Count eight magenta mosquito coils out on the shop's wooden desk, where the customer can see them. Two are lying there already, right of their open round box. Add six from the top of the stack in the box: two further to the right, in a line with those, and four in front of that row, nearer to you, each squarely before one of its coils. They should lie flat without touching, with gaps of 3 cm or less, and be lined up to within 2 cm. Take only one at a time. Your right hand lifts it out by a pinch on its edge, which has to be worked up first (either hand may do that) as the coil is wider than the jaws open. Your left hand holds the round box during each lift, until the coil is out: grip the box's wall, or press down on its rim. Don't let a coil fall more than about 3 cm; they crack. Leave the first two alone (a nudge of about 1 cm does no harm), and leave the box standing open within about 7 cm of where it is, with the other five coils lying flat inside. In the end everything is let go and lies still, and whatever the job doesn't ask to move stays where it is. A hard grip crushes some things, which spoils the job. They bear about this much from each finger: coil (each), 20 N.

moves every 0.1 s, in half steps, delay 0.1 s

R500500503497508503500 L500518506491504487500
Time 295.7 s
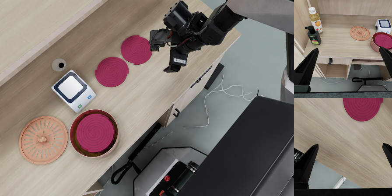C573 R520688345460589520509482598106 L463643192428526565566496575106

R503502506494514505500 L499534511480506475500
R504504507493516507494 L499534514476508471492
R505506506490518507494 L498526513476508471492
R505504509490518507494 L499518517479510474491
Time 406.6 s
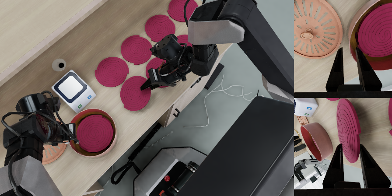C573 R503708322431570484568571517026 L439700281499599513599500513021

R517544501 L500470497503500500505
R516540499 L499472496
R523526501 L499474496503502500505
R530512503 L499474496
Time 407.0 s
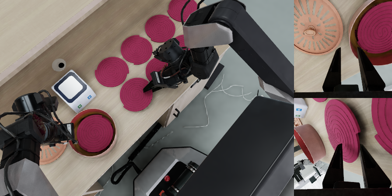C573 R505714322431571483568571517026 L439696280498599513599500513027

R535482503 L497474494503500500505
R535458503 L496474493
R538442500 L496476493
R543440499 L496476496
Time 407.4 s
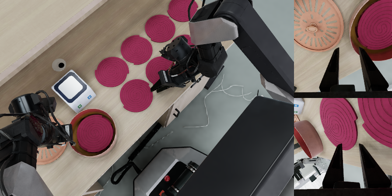C573 R513709322432571483569570516026 L439694279498599513599500513031

R551446494501502499500 L496478496
R554450491 L497478494
R554454491502502496500 L497478494501500499506
R553454492502504496500 L497478494501500499506
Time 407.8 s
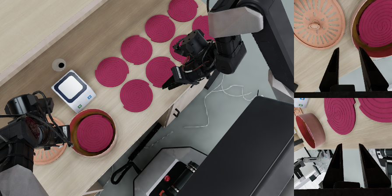C573 R523700320433573484571569516026 L438691277498599513599500513034

R547454492502504496500 L497480497
R549456491503504494500 L497478497
R544458492503502494500 L497480497
R543460493503502497500 L497480497
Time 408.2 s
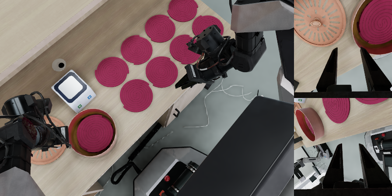C573 R533692318436575485574566515026 L437689276498599513599501513037

R538462497503504497500 L499482496
R538466495 L499482496
R534468496503502497500 L497484497
R531470496 L499488499
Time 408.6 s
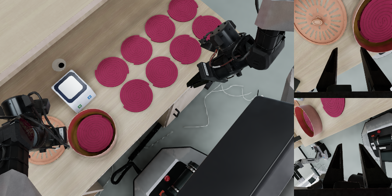C573 R541685317438578488577563514026 L437688276498599513599501513037

R527470497501502499500 L500490500
R524474497501504499500 L501490501
R516482499 L501490501
R513486499 L501490501
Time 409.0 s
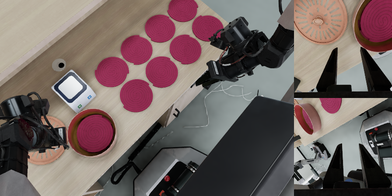C573 R545681316439578489577562513026 L437688275498599513599501513037

R514490498 L501492501
R514490498 L503496500
R510492499 L501498499
R509492498
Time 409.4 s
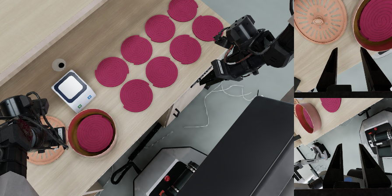C573 R547680316439578489577562513026 L437687275498599513599500513037

R510490496500500497500
R511490498
R504490504
R500496506
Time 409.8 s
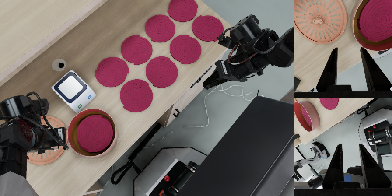C573 R550678315440579489578561513026 L437687275498599513599500513037

R498498504
hold
hold
hold
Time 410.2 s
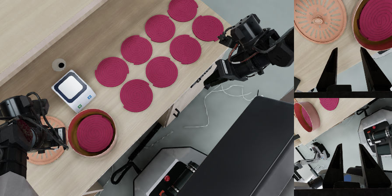C573 R549678315440579489578561513026 L437687275498599513599500513037

hold
hold
hold
hold
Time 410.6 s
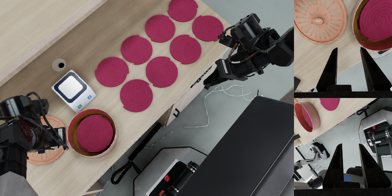C573 R549678315440579489578561513026 L437687275498599513599500513037

hold
hold
hold
hold
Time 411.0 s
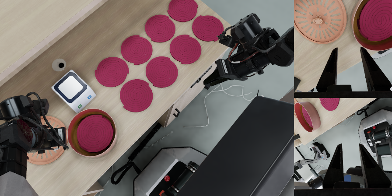C573 R549678315440579489578561513026 L437687275498599513599500513037

done
